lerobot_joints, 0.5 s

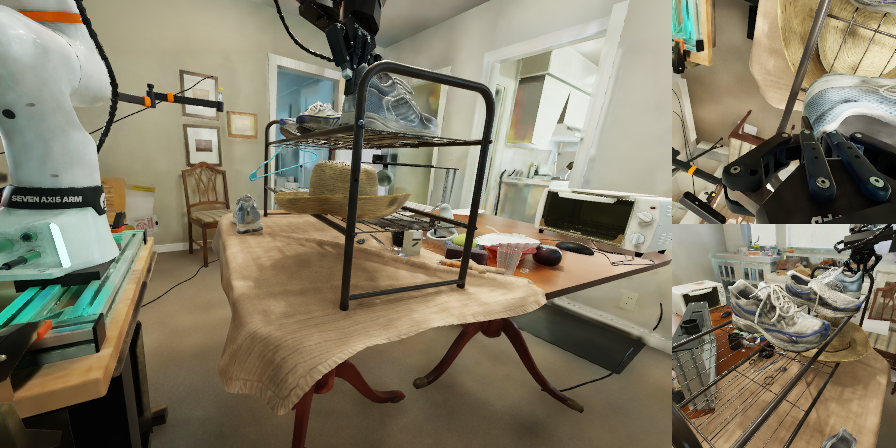R joints -17 -6 2 -114 -13 102 66, 473 -185 390, -15 -17 -97, 96 19 -18, 9. Camera 206 -653 262, 46 86 -23, 89 -46 6
{"j1.pos": -17.0, "j2.pos": -5.6, "j3.pos": 1.7, "j4.pos": -113.6, "j5.pos": -12.8, "j6.pos": 102.5, "j7.pos": 65.8, "grip.pos": 10}

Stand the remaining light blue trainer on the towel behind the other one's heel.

{"j1.pos": -17.1, "j2.pos": -8.6, "j3.pos": 0.6, "j4.pos": -107.5, "j5.pos": -12.8, "j6.pos": 93.6, "j7.pos": 63.0, "grip.pos": 0}
